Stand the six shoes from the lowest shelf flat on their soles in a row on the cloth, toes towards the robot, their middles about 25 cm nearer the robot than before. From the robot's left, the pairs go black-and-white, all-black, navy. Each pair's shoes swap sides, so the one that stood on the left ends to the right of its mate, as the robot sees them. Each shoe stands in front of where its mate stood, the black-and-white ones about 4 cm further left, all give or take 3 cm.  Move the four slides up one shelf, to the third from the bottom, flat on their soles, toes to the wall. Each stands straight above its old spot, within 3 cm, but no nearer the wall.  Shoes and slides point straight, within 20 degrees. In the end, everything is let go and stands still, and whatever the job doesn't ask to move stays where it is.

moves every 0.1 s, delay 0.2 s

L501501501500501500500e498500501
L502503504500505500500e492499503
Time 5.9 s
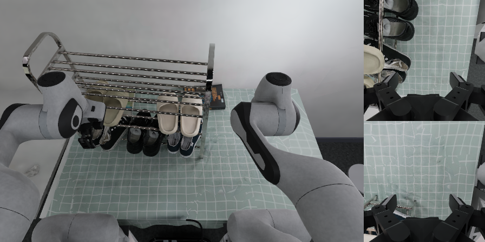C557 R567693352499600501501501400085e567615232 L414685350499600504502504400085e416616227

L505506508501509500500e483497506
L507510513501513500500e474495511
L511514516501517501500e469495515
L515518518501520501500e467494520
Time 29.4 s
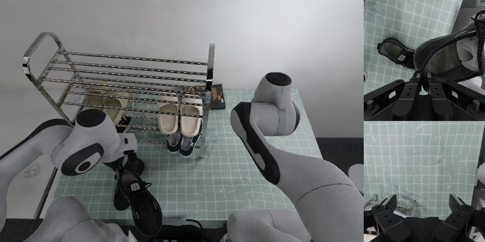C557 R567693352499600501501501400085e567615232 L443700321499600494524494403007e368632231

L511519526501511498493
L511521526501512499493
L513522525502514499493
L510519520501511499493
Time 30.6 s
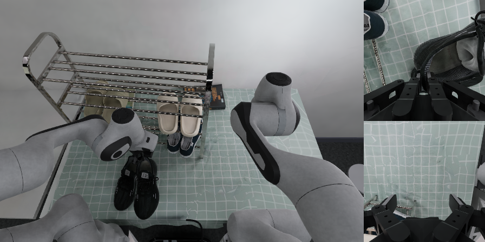C557 R567693352499600501501501400085e567615232 L456726345502600501472502404007e386613261

L504529520501506500493
L503532518500504500493
L503530516500503499493
L500528515
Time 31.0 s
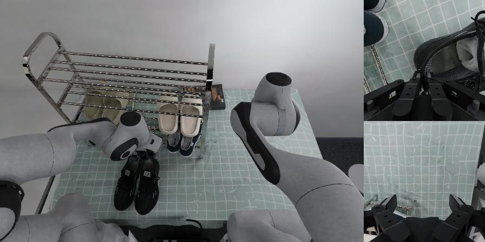C557 R567693352499600501501501400085e567615232 L458738352502600503464503407007e398609272

L500519510
L499515506
L498514504
L496515504
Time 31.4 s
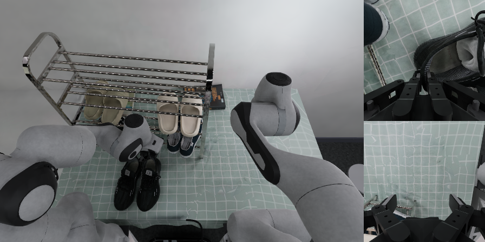C557 R567693352499600501501501400085e567615232 L459746356503600503463504407007e410608280

L498513503
L499509503
L498508503
L498508503500501500493
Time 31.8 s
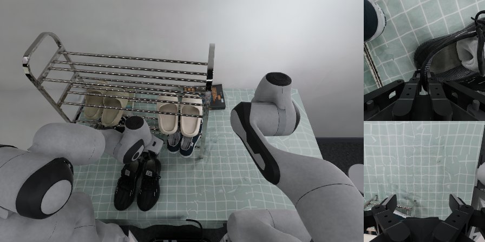C557 R567693352499600501501501400085e567615232 L458752357503600503463504407007e417608283

L499508502
L498508502
L497506502
L498504501
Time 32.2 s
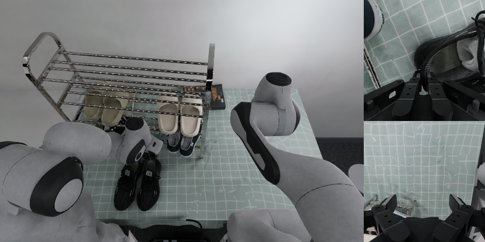C557 R567693352499600501501501400085e567615232 L457754358504600503462504408007e421609284

L498502500
L498502500
L498502500
L498502500
L498502500
L498502500
L499502500
hold
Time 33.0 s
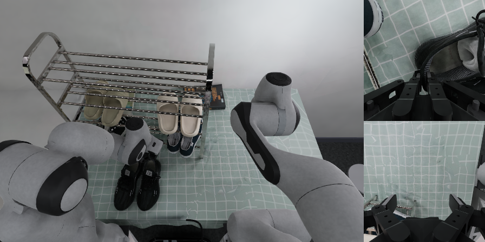C557 R567693352499600501501501400085e567615232 L457755358503600503462504408007e423609284

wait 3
R499499499e501501499
R496497496e505502496
R491493492500499499500e511505491
R488490488501499498500e519508487
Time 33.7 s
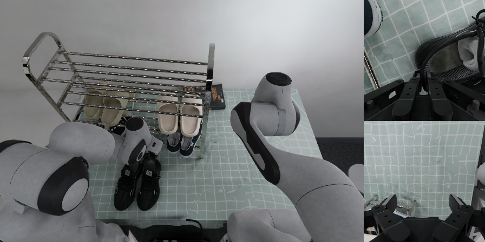C557 R566693352499600501501501400085e569616230 L457755358503600503462504408007e423609284

R486487485502499497500e525511484
R485486481502499497500e532513484
R485485478502500497500e539516486
R485485476502500497500e546519489
